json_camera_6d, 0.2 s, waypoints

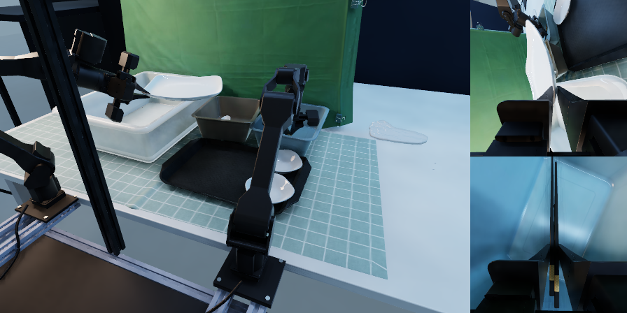R 189 -84 1039, 3 66 75, 100 1 -6, 10. L -259 -181 843, 68 11 72, -34 92 18, 3. Camera 533, -1 -85 -53
{"right": {"position": [0.189, -0.084, 1.039], "rotation": [0.048, -0.752, 0.657, 0.998, 0.013, -0.058], "gripper": 0.010}, "left": {"position": [-0.259, -0.181, 0.843], "rotation": [0.645, 0.369, -0.669, -0.340, 0.923, 0.182], "gripper": 0.003}}

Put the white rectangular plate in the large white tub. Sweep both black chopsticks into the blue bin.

{"right": {"position": [0.190, -0.085, 1.038], "rotation": [0.048, -0.756, 0.652, 0.998, 0.015, -0.056], "gripper": 0.028}, "left": {"position": [-0.287, -0.220, 0.890], "rotation": [0.795, 0.268, -0.545, -0.237, 0.963, 0.128], "gripper": 0.000}}
